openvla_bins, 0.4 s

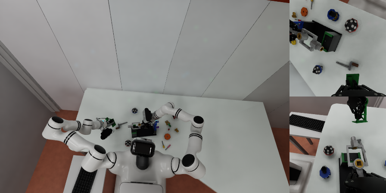R -17 224 1350, -52 48 70, -11 -86 50, 16. L -251 209 1352, 29 10 95, -75 64 16, 10. Camera 1423, 3 -51 -86

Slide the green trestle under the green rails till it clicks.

128 128 128 128 128 128 0 140 147 127 131 103 180 0
